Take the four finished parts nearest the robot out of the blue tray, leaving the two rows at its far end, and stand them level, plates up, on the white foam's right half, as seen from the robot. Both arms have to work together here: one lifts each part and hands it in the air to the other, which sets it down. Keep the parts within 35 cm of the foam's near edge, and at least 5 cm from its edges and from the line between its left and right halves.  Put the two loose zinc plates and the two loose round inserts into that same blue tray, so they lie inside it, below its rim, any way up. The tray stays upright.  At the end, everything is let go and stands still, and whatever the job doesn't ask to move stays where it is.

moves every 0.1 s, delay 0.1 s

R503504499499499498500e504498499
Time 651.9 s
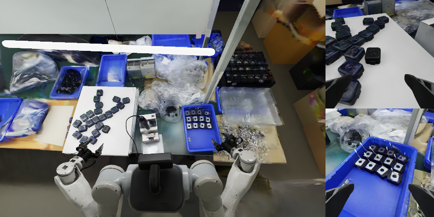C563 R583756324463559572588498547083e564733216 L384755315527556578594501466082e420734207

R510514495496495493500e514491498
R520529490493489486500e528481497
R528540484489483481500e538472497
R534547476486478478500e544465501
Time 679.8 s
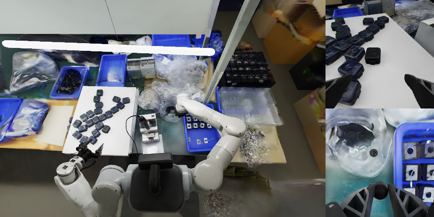C563 R526769367500599513600500506021e583689311 L384755315527556578594501466082e420734207

R504493496
R498499499
hold
hold
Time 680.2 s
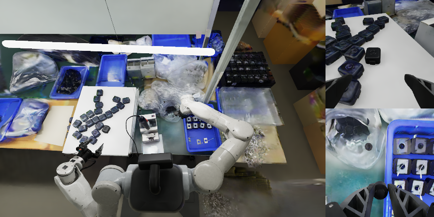C563 R530766364499599514600500509021e589687306 L384755315527556578594501466082e420734207

R503505498e503502497
R515518493500502501490e511509487
R530534482500504502490e520516474
R542546471499504502490e527517462
R549549461498503501490e528514455
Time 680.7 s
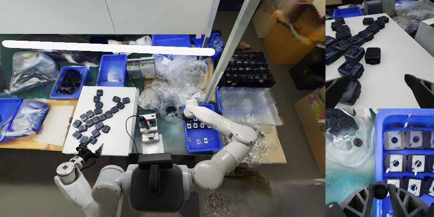C563 R538775360497599516600502506021e594691299 L384755315527556578594501466082e420734207

R553545454e526507452
R549536452498500498490e522500455
R540526458498499497490e515496465
R523515472e509495478
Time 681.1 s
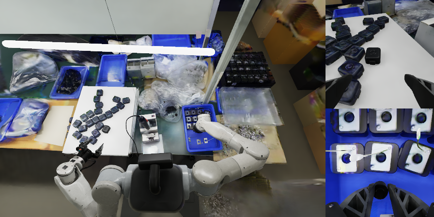C563 R559792343499599515600500504021e604693282 L384755315527556578594501466082e420734207

R509506488e503498491
R500501497
hold
hold
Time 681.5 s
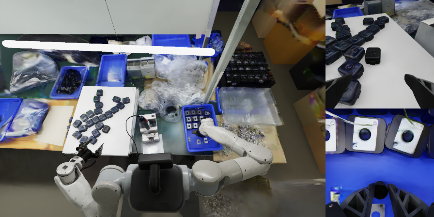C563 R563794339499599514600500505021e606692277 L384755315527556578594501466082e420734207

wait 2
R500504500
R500508500
R500506500500500500514
R501502499499500500514
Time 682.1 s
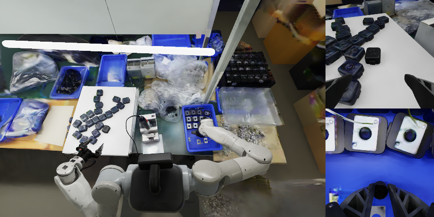C563 R563796339499599514600500505023e606692277 L384755315527556578594501466082e420734207

R501478500500500500509
R500455500
R485454518503496499500
R470464533504492498500
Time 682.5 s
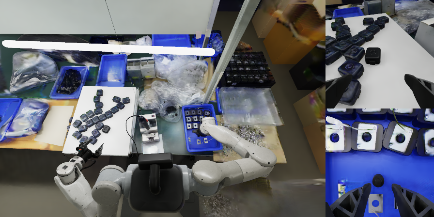C563 R563785339500599514600499505033e606690276 L384755315527556578594501466082e420734207

R462468537505491498500
R466468538505492497500
R466468537505492497500
R466467538505493497500
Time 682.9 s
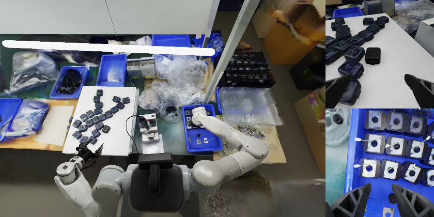C563 R548772353503598519598494517033e602692287 L384755315527556578594501466082e420734207

R480480522503496499500
R494493508e497494506
R502500501e500494501
R502500502
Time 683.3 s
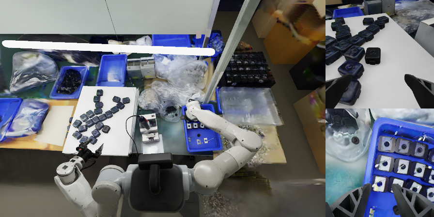C563 R541766360503597523597492522033e597692295 L384755315527556578594501466082e420734207

R502500501
hold
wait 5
R496503503e498500504
R485512509501497501500e491500512
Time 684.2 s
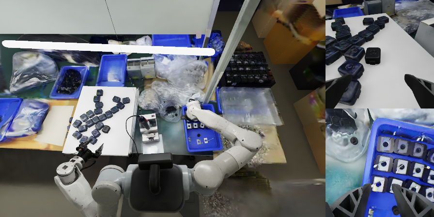C563 R542766361503597523597492522033e596691296 L384755315527556578594501466082e420734207

R472523517502492501500e483499523
R466531522504489500500e475497531
R466533527506486498500e469493534
R470531529506483495500e464489534
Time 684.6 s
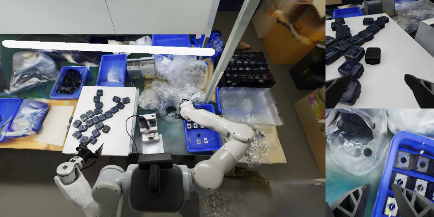C563 R529776369498596528594492534033e589690305 L384755315527556578594501466082e420734207

R477526530507481493500e463486531
R486519529508482492500e466485525
R494512524506485492500e473487518
R498506515503490494500e483492511
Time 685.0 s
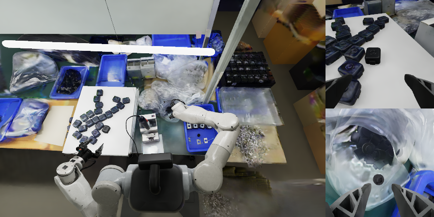C563 R520786381498593538580479556033e576686317 L384755315527556578594501466082e420734207

R500502507501496498500e493496504
hold
hold
hold
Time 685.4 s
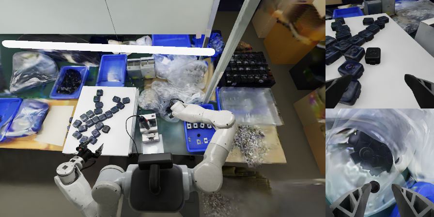C563 R520787383498592539576476560033e572684320 L384755315527556578594501466082e420734207

hold
R499504499497500496500
R501509498493500493500
R501511498492500492500
R503511498492501492500
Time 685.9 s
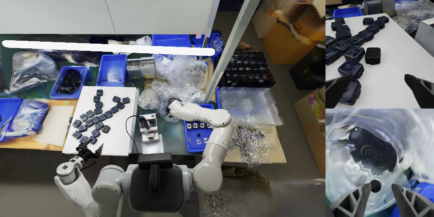C563 R520789383505594533574475562033e567684322 L384755315527556578594501466082e420734207

R501513499495500496500
R501515500e485499505
R502516498e487499504
R502513500
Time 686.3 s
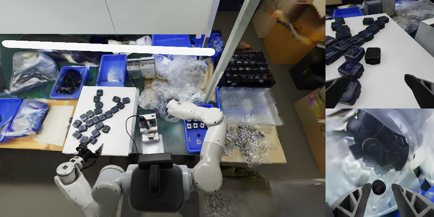C563 R520794383509596528573475563033e561685324 L384755315527556578594501466082e420734207

R501508500500501499476
R500503498499500500476
R500501499499500500488
R501501499500500500488e497496501
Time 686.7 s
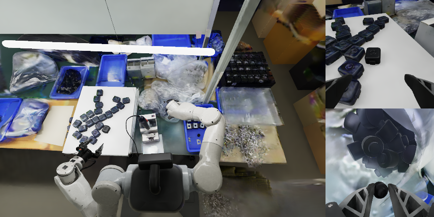C563 R520796383510596528573474563022e559685325 L384755315527556578594501466082e420734207

R501477499500500500489
R500453498
R509451486499493501490
R520463468496485502490
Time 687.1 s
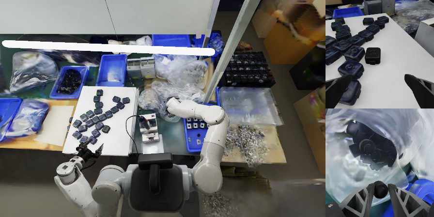C563 R522785381509596527572475565022e563677323 L384755315527556578594501466082e420734207

R527470458494482502490e538457474
R525469458495482503490e533455471
R527468459496483502490
R527469459495483502490
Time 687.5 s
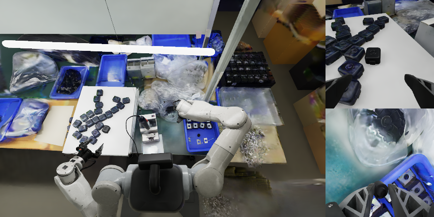C563 R532772365500598521553482583022e578662313 L384755315527556578594501466082e420734207

R515481476497491501490
R504494493e502490493
R500500497e497494500
hold
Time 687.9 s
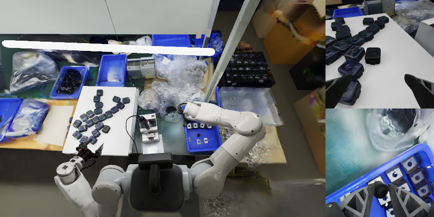C563 R537766357497598518543485589022e585655304 L384755315527556578594501466082e420734207

hold
hold
hold
hold
hold
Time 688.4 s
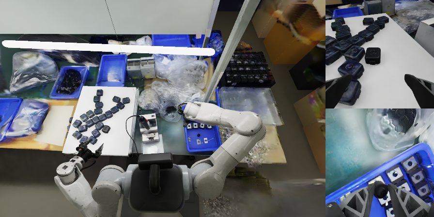C563 R537766357497598518543485589022e585655304 L384755315527556578594501466082e420734207

R503507498499498501490e500501501
R511525491498495501490e501506502
R522546480497492501490e503512503
R529558464494489503490e505517503
R532558452491488503490e505517502
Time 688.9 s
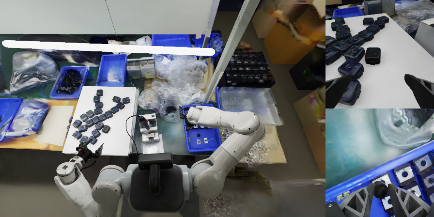C563 R541778352491598515534489594022e585657305 L384755315527556578594501466082e420734207

R529548451491489502490e504515502
R520530464493493501490e503510501
R510512484496498500490e501504500
R503502498
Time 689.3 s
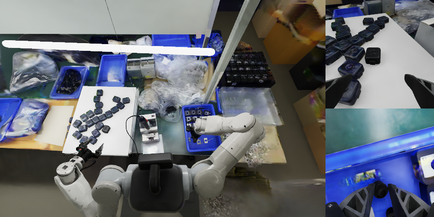C563 R550794335486599503521500598022e587662306 L384755315527556578594501466082e420734207

hold
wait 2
R501505501
R501509501
R500506500501500500514
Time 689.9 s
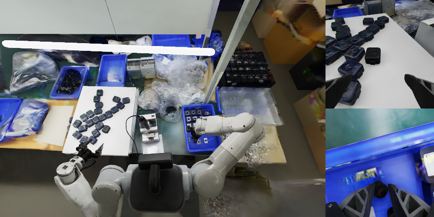C563 R550795335486599502521501598022e587663306 L384755315527556578594501466082e420734207

R501503500501500500513
R501478499500500500528
R500455499499500500521
R499466503501500500510
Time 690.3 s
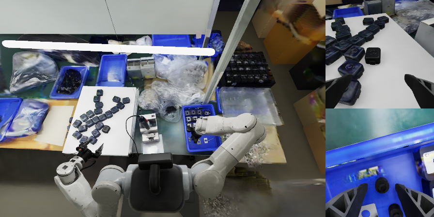C563 R551790334487599502521501598048e587661305 L384755315527556578594501466082e420734207

R500489503
hold
hold
hold
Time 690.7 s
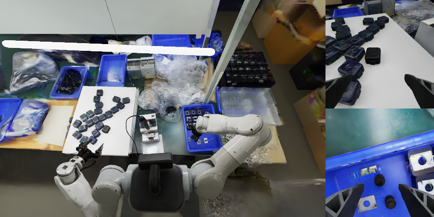C563 R551785335486599503521500598054e588656301 L384755315527556578594501466082e420734207

R499500506500499501500e499501501
R495500520501495505500e496504506
R492500537502491509500e493508511
R493498544502487509500e491512515
R496497541501485508500e490513515
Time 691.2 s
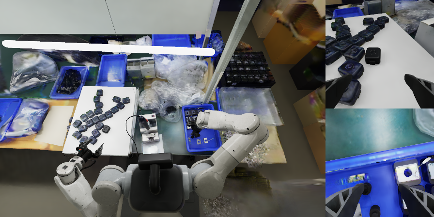C563 R548784345477597502510501599054e587658304 L384755315527556578594501466082e420734207

R498497533501487506500e491512513
R501498521501492503500e494508508
R501499508500497501500e497504503
hold
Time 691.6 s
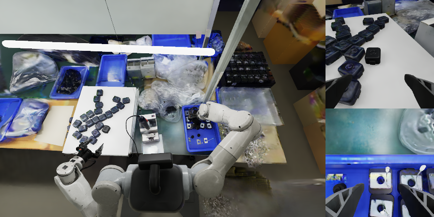C563 R547783356469595498495500600054e584662308 L384755315527556578594501466082e420734207

hold
hold
hold
R499506501500500497500 L502500500500500500476
R499512501500500495500 L504500499501500499476
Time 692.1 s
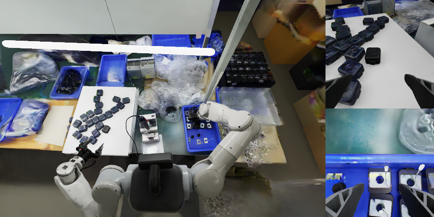C563 R547783356470595498495500600054e583662309 L384755315527556578594501466077e420734207

R498515500500500494500 L504500499501501499488
R499515500501501494500 L504500499501501499500e498493492
R499511500500501495500 L504500499e498492491
R499510498 L506501497501501499500
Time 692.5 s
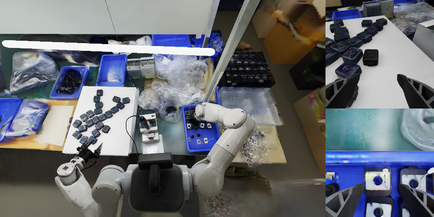C563 R547789357478598499495500600054e580664312 L386755314529554579594500466059e421733206

R499511499 L509500498503501498500
R500514499500501500496 L510501498502501497500
R500514500 L510500498502501498500e503495494
R500510500 L507499499e501494493
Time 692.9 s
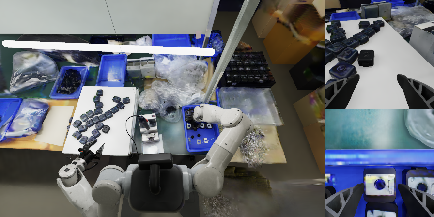C563 R547794356480598499495500600051e578667314 L389755314531551580594499465059e423733204

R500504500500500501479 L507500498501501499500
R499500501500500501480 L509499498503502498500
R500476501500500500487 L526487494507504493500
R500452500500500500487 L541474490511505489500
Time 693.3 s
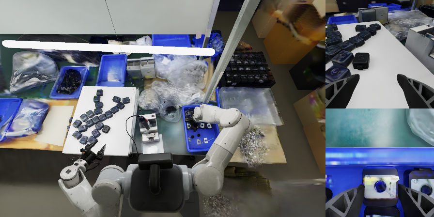C563 R547794356479598498495501600044e578667314 L394753313535546582593497462059e426731202

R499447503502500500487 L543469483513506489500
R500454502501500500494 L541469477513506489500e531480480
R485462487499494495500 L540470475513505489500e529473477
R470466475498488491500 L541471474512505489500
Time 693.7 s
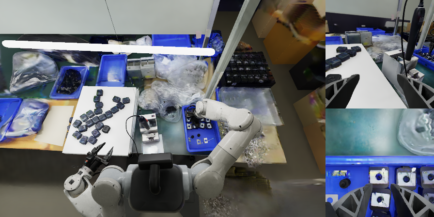C563 R546775355481598498494501600030e581656308 L412740305548522585588489453059e438727197

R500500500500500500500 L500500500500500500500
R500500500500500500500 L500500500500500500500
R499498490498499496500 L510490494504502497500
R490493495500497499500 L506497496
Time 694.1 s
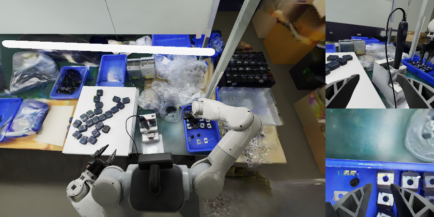C563 R542771352486599495488503599030e579651308 L417736301551514585586487450059e444723194

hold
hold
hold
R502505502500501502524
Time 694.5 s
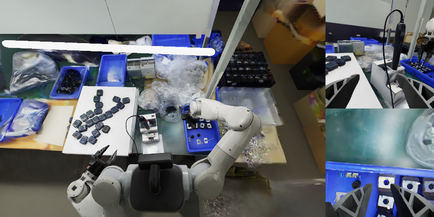C563 R541770351487599495487503599030e578650308 L418735300552513585585487450059e445723194

R504510503500501504524
R507512504500501504513
R506511504500501504500
R505510504500501504500
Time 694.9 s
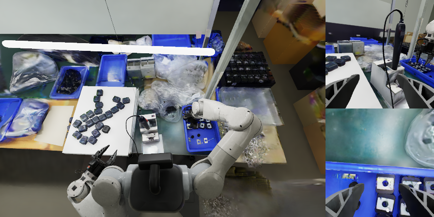C563 R542773352482598495488502599054e579653308 L418735300552513584585487450059e445723194

R505509503500501503500
R505507502
R504506502500501502500
R503506502
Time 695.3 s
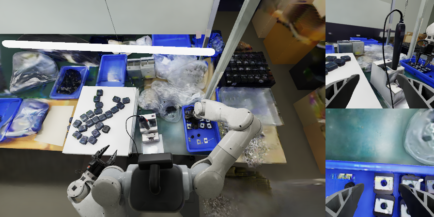C563 R544776353478597496489502599054e581656308 L418735300552513584585487450059e445723194

R504506502501501502500
R503506502
R503505502500501502500
R502504502
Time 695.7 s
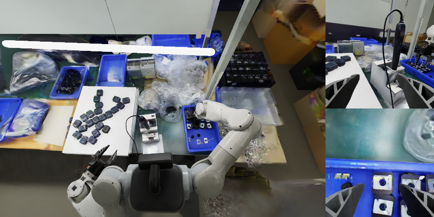C563 R545779354475597497490501599054e582658308 L418735300552513584585487450059e445723194

R502504502500501502500
R502504501
R502504501
R501503502500500501500
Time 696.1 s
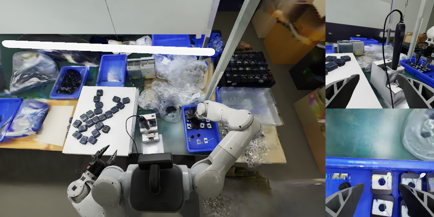C563 R546780354473596497490501600054e583659308 L418735300552513584585487450059e445723194

R501503502
R502503501500501502500
R502503501
R502503502
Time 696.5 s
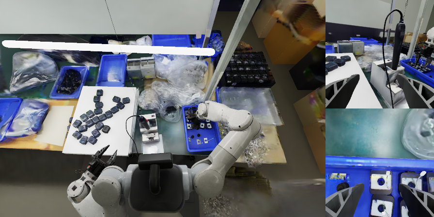C563 R546781355471596497491501600054e583660309 L418735300552513584585487450059e445723194

R501503502500500501500
R501503501
R501503501500501502500
R501502501
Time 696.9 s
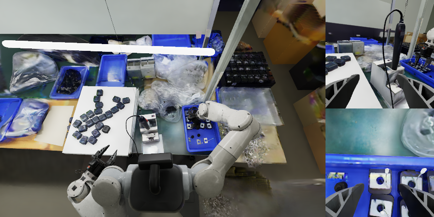C563 R547782355470595497491500600054e583661309 L418735300552513584585487450059e445723194

hold
hold
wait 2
R500506500
R500512500500502500500
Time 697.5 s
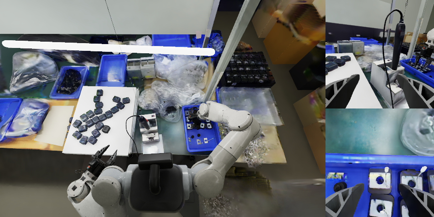C563 R547783356469595497492500600054e584663309 L418735300552513584585487450059e445723194

R500515499
R500515500500502499500
R500512500
R500511499
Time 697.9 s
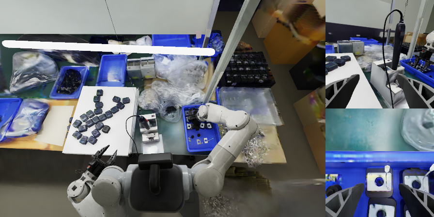C563 R547789356469595498495500600054e583666310 L418735300552513584585487450059e445723194

R500511500
R499513500500500500495
R499514500500500500495
R500510499
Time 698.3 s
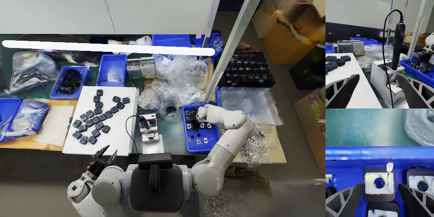C563 R547794356469595499495500600051e582669312 L418735300552513584585487450059e445723194

R500504500500500500480
R499500501500500500480
R499476500500500500487
R500452500500500500487
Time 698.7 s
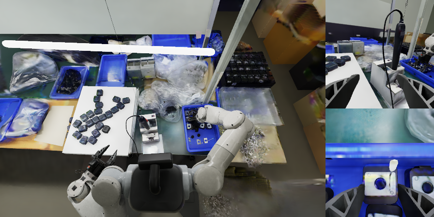C563 R547794355469595498495500600044e582669312 L418735300552513584585487450059e445723194

R499447503501500500487
R499453502
R485461487499493495490
R470466474497487491490
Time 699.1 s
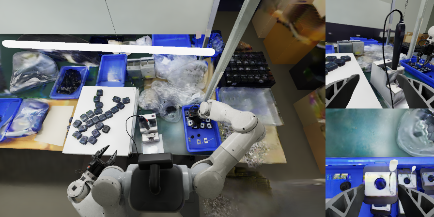C563 R546775355471596498494501600044e584657306 L418735300552513584585487450059e445723194

R462468467496484490490
R463468469497485489490
R462468468497485489490
R463468468497484489490
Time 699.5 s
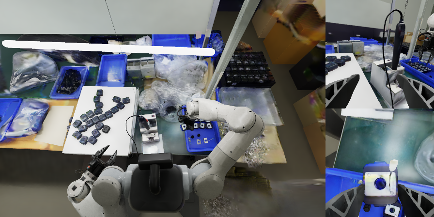C563 R532762342488598488475509596044e576645306 L418735300552513584585487450059e445723194

R479482481498490493490
R493495495500497498490
hold
hold
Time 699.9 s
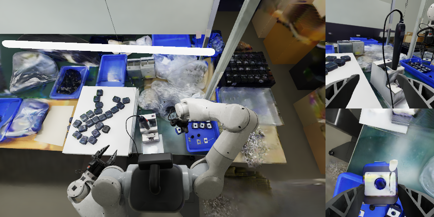C563 R524756336497599485465513593044e567638306 L418735300552513584585487450059e445723194

hold
R493500498e496499501
R474501494501500501490e485497506
R452504486502499503490e470496511
R438508473e458497514
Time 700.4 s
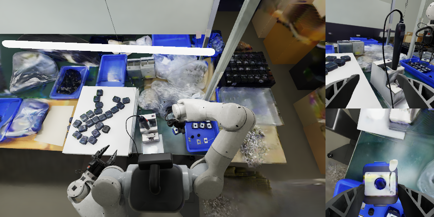C563 R516756335495599486466511593044e563638308 L418735300552513584585487450059e445723194

R434511459e449500515
R438514447499496499490e446502513
R450516440498495497490e446505509
R464515439497496495490e452508506
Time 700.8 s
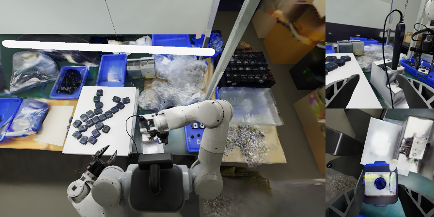C563 R490761317495599487465511593044e543637313 L418735300552513584585487450059e445723194

R478512449497496495490e462508503
R489507467498497497490e477505501
R497503487e492502500
R500501497
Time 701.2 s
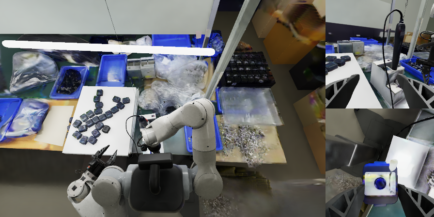C563 R482765300501599483462516591044e529640315 L418735300552513584585487450059e445723194

hold
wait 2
L503504501e500501501
L513513505499504500500e496503502
L526524509497509500500e490505503
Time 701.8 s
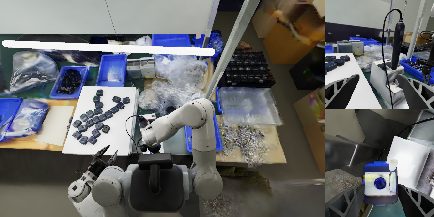C563 R482765300501599483462516591044e529640315 L420737301553513584585487448059e445723194

L538532510496514500500e486508505
L549538509495517501500e485509506
L558540505495519502500e484509506
L563540498496521502500e484508507
